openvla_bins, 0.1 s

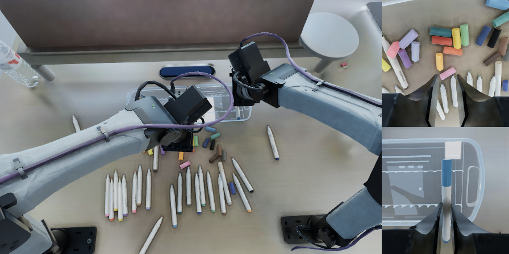R 151 -89 670, -4 -17 98, 100 -4 3, 11. L -25 55 595, 15 10 98, 99 4 -15, 25. Camera 646, 1 -35 -94

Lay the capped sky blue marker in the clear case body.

128 131 131 126 130 127 0 126 130 132 126 126 129 70
